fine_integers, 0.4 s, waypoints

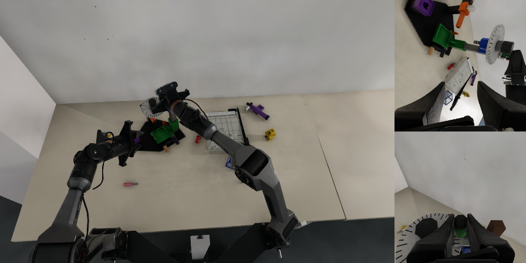R 499 105 271, 80 47 -36, 51 -86 2, 17. L 315 194 241, 61 -45 -65, 60 -27 75, 44. Camera -130 5 992, 53 -3 -85, -6 -100 0
49870,10476,27063,-22909,-6489,-15716,1656,31500,19380,24143,19866,11833,4136,4449

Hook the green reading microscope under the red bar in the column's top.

49783,10496,27065,-22939,-6506,-15711,2922,31510,19381,24147,19856,11828,4151,4512
